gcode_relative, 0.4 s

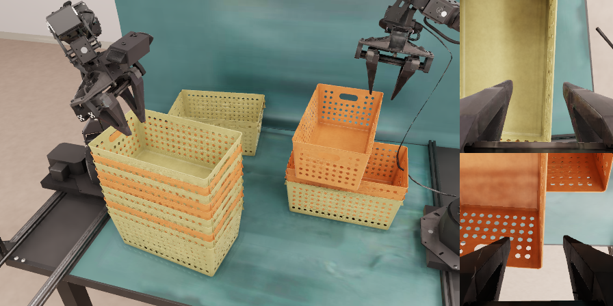R 89 -221 348, -23 11 -97, -6 -99 -10, 40. L -221 215 389, 2 -43 -90, -99 12 -8, 38. Camera -789 -166 807, 75 26 -60, 30 -95 -4

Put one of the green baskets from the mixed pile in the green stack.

T1 G91 G1 X0.0 Y0.0 Z0.0 A0.0 B0.0 C0.0 S40.8
T2 G91 G1 X-0.1 Y-0.8 Z-0.3 A0.3 B-0.2 C0.1 S38.2
